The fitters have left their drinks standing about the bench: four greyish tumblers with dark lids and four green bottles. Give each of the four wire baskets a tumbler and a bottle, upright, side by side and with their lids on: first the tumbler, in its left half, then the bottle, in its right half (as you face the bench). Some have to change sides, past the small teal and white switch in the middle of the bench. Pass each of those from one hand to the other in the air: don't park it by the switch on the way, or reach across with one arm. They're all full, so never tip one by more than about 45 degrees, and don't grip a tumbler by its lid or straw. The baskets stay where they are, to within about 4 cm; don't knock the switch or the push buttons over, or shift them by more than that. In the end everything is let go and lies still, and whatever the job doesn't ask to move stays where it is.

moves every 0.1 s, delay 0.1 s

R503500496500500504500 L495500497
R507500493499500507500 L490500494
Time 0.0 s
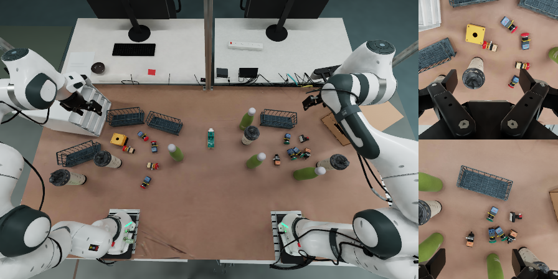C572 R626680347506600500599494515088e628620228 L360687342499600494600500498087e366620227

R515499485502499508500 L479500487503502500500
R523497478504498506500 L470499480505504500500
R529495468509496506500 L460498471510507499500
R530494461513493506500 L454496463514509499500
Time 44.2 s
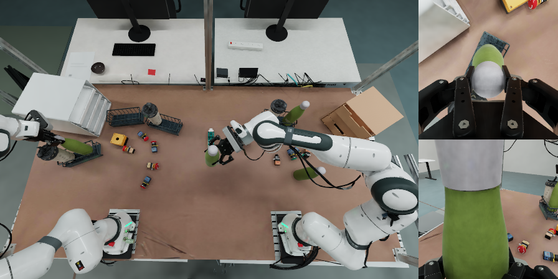C572 R500703291419537454451500587070e649641259 L300720321508599510574500433042e315636198

L500505501
L499504500501500499526
L499503499501500499526
L498494498501499499526
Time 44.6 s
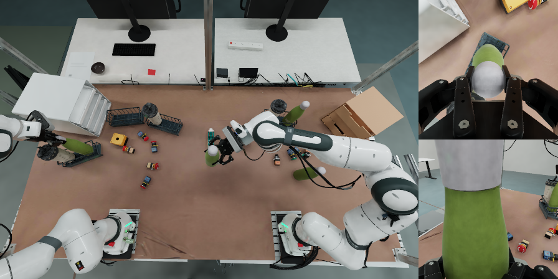C572 R500703291419537454451500587070e649641259 L301721322508599510574501433044e315637197

L497486497500499499521
L501467494500499499507
L505450491
L533447490498500498500
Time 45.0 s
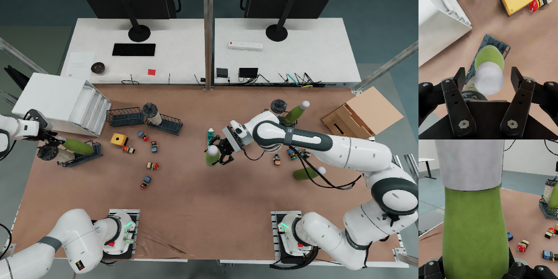C572 R500703291419537454451500587070e649641259 L301716322507599512574503433067e315636196

L560451491497501497500
L586461491497503497500e521486492
L601470491497504497500e521486495
L607477488497504497500
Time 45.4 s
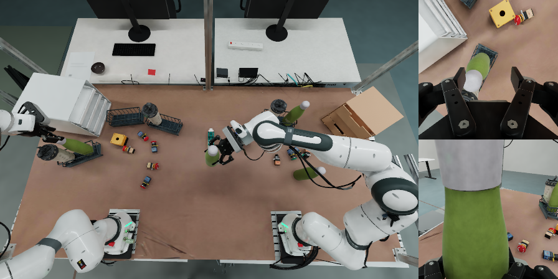C572 R500703291419537454451500587070e649641259 L318699322508599513573504432067e319634193

L606482486497504497500
L605483484497504496500
L604483483497504496500
L605483483497505495500
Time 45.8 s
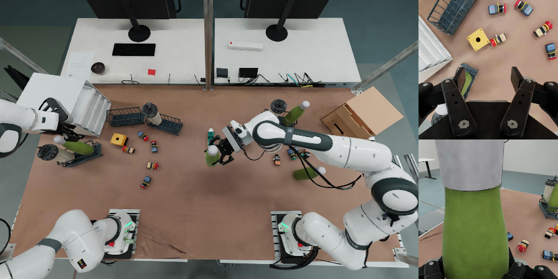C572 R500703291419537454451500587070e649641259 L351689321509598515570505429067e323631193

L607483483497505495500
L607484483497506495500e522485516
L607485483497506495500e527483518
L606487485498505496500
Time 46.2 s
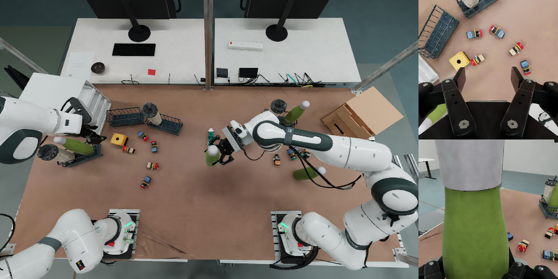C572 R500703291419537454451500587070e649641259 L383679315515597517566503425067e326629195

L606488488498505497500
L608489490498505497500
L609488491498505496500
L609487491498505496500
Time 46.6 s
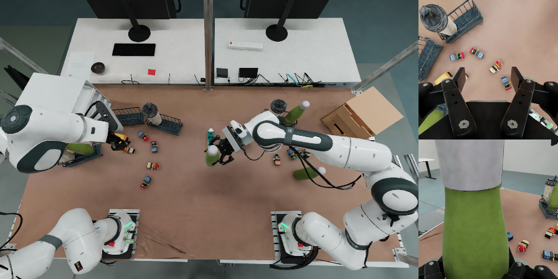C572 R500703291419537454451500587070e649641259 L415671308521596520561503421067e332626198

L610488490498505496500
L610489489499504496500
L611490489499504496500
L611494488499505496500
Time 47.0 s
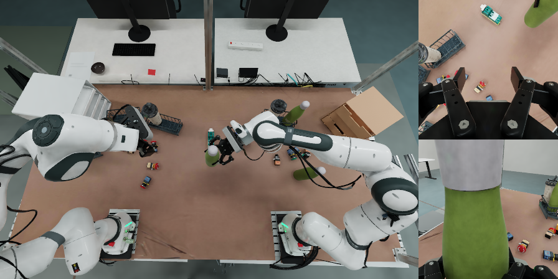C572 R500703291419537454451500587070e649641259 L447663302529593523557503418067e342621204

L610496488499505496500
L602502489499504496500
L594506491499503496500
L578511494499503497500
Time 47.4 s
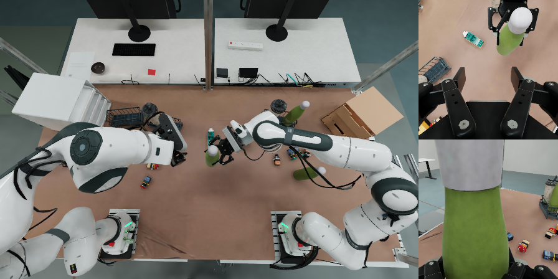C572 R500703291419537454451500587070e649641259 L478657294537590525552502414067e355618209

L565514497498502498500
L548515501497501499500
L536516504497501500500
L524516507496500501500
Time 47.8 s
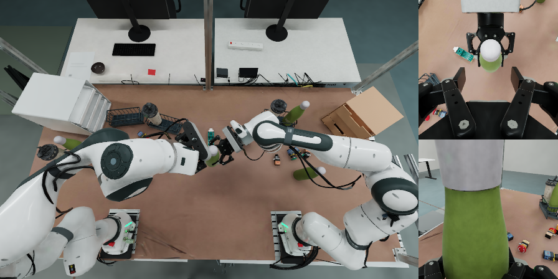C572 R500703291419537454451500587070e649641259 L495656289541587526549503413067e365618212

L516517508496500501500
L512517509496499501500
L510518509496499501500
L510518508495499502500
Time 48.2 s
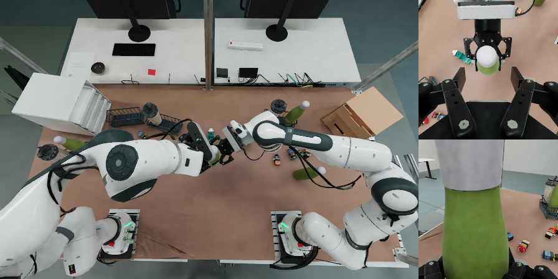C572 R500703291419537454451500587070e649641259 L498655289542587526549503413067e367618212

L509519508495499502500
L508518510496499502500
L506514509498500502500
L504508506
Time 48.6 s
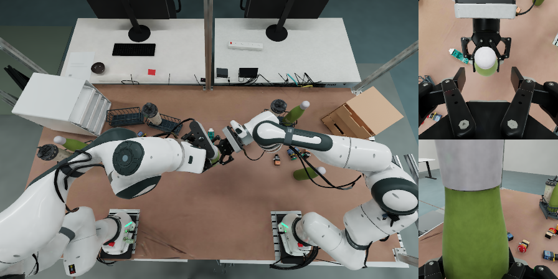C572 R500703291419537454451500587070e649641259 L499659290542588524550500413067e369618213

L501502502
L499498500
L497497498
L496498498
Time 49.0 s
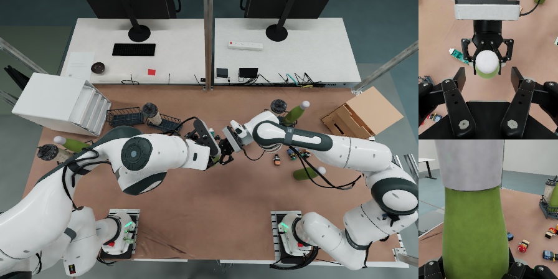C572 R500703291419537454451500587070e649641259 L501660292541588524550500413067e372618214

L496500497
L496500497
L496500497
L497500497
L497500497
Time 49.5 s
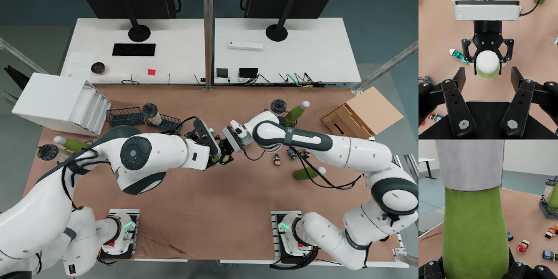C572 R500703291419537454451500587070e649641259 L501660292541588524549501413067e372618214

L497500497
L498500498
L498501498
L499502498
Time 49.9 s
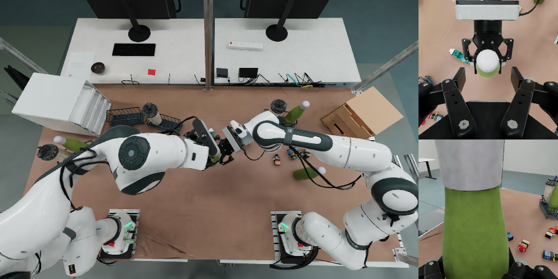C572 R500703291419537454451500587070e649641259 L500660291541588523549500413067e371618214

L499503498
L500502499
hold
hold
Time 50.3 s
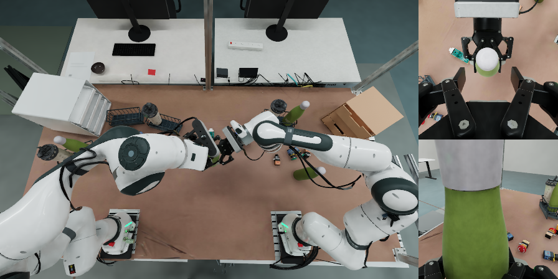C572 R500703291419537454451500587070e649641259 L500660291541588523549500413067e371618214

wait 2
L505509503
L510518505
L517533509
L523545513
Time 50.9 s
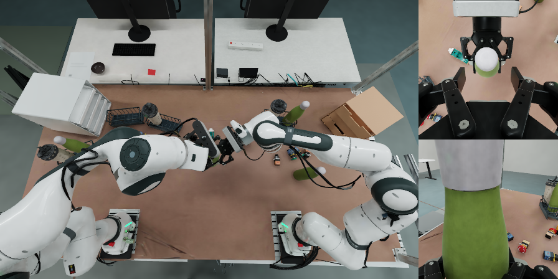C572 R500703291419537454451500587070e649641259 L500662291541588523549500413067e371618214

L525546516
L525542517
L519527514
L514514510
